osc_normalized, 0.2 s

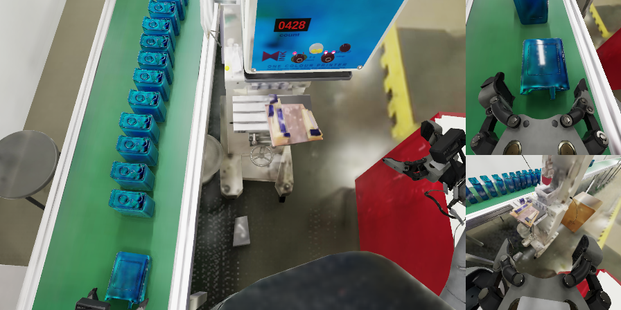R 380 -422 257, 89 38 -26, 42 -90 14, 121. L 244 320 43, 79 -37 -50, -43 -90 -1, 121. Camera 200 38 920, 35 -10 -93, -28 -96 0

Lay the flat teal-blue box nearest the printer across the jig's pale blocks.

[0.090, 0.099, 0.024, -0.163, -0.059, 0.049, -1.00, -0.009, -0.005, -0.059, -0.005, 0.013, -0.008, -0.93]
